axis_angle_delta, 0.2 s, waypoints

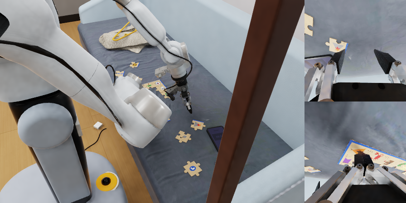R 397 84 11, 42 22 -88, -47 88 0, 0. L 584 56 46, 27 -20 -94, 43 90 -7, 64. Camera 81 -682 823, 30 70 -64, 92 -40 -1

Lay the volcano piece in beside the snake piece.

right position: 0.0 0.0 0.0; rotation: -0.83 -0.49 0.28 0.1
left position: 0.0 -3.4 -0.3; rotation: -0.18 -0.48 -0.86 8.2; gripper: 6.4
